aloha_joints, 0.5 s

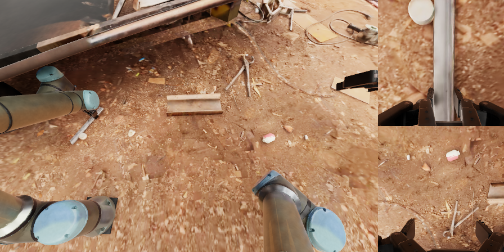R joints 45 -127 111 -94 -71 -41, 371 -458 417, 46 1 -89, -1 100 1, 88. L joints 94 -71 118 -137 -90 30, 488 565 17, -2 1 -100, 43 90 0, 31. Camera 70 4 759, 44 1 -90, 2 -100 0
[1.636, -1.241, 2.067, -2.387, -1.572, 0.517, 0.36, 0.780, -2.214, 1.933, -1.646, -1.234, -0.720, 1.00]

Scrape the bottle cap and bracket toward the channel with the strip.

[1.556, -1.296, 2.151, -2.433, -1.585, 0.039, 0.00, 0.780, -2.214, 1.933, -1.646, -1.234, -0.720, 1.00]
